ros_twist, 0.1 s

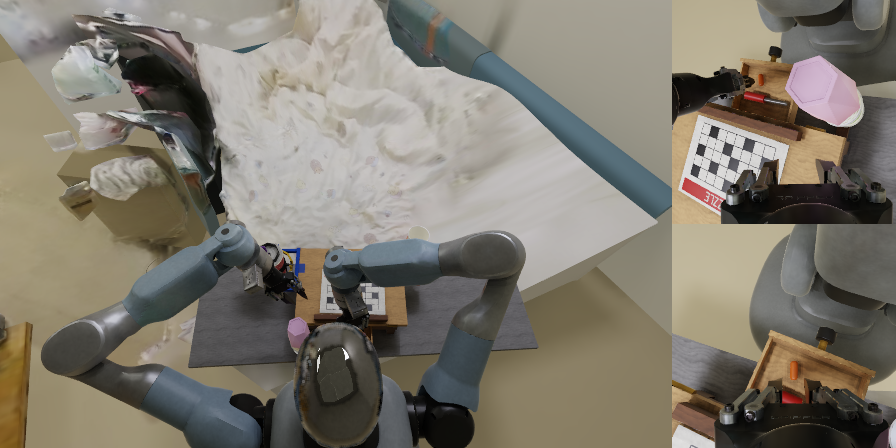R 234 -60 191, -32 -11 -94, -31 95 0, 23. L 332 99 284, -12 -44 -89, -20 89 -41, 40. Camera -92 0 1296, 56 -2 -83, -5 -100 -2

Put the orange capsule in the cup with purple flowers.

right_twist: {linear: {x: -0.010, y: -0.007, z: -0.013}, angular: {x: -0.01, y: 0.02, z: -0.01}}
right_gripper: {position: 0.022}
left_twist: {linear: {x: 0.000, y: 0.000, z: 0.000}, angular: {x: 0.00, y: 0.00, z: 0.00}}
left_gripper: {position: 0.040}
